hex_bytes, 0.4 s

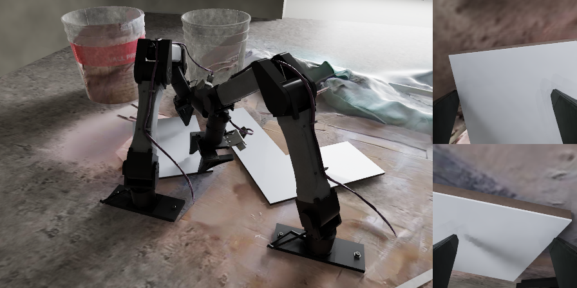R -59 624 797, -18 98 10, 33 16 -93, 87. L -114 618 1059, 40 91 -8, 15 -15 -98, 87. Camera 644, 0 57 82, 100 0 0

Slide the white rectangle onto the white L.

7FE8358037DA7FA7E00008137FD80281F7E67FA000
